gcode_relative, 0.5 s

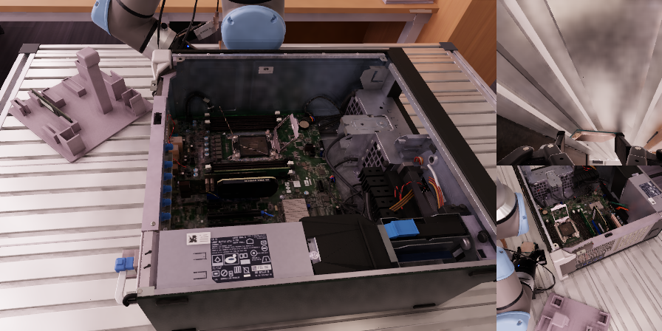R 155 -48 -10, 23 83 -50, -96 27 0, 61. Camera 738 -127 483, -60 13 -79, 12 99 7

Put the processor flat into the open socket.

G91 G1 X-4.9 Y2.2 Z0.1 A0.0 B0.0 C0.0 S60.5
